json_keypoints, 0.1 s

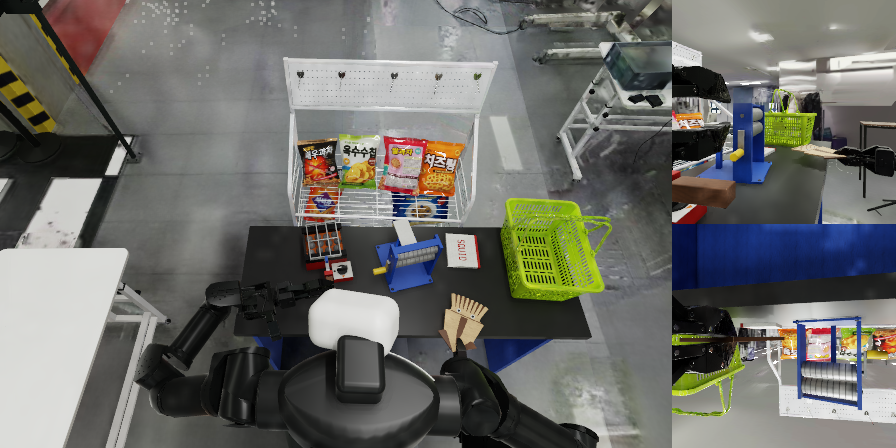R 232 -348 47, 100 -5 0, 0 0 100, 5. L 353 71 198, 26 -97 0, 0 0 -100, 24. Camera -124 31 1322, 53 2 -85, 3 -100 -1
{"right": {"points": [112.1, -341.8, 47.1, 232.0, -348.3, 34.9, 231.9, -348.2, 60.0]}, "left": {"points": [322.1, 186.9, 197.6, 353.5, 71.1, 175.9, 353.4, 71.2, 220.2]}}

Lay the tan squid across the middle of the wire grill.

{"right": {"points": [120.0, -321.2, 89.3, 236.7, -293.2, 79.6, 236.7, -293.2, 99.6]}, "left": {"points": [322.1, 187.0, 197.5, 353.5, 71.1, 175.7, 353.3, 71.2, 220.1]}}
